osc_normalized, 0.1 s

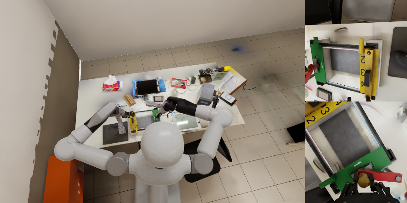R 411 4 147, 12 32 -94, 93 -36 0, 24. L 380 223 194, 17 -35 -92, -14 92 -38, 31. Camera -80 33 1331, 46 1 -89, 0 -100 -1

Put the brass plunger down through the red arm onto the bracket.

[0.002, -0.001, 0.003, -0.004, -0.003, 0.002, -0.33, 0.000, 0.000, 0.000, 0.000, 0.000, 0.000, 0.07]
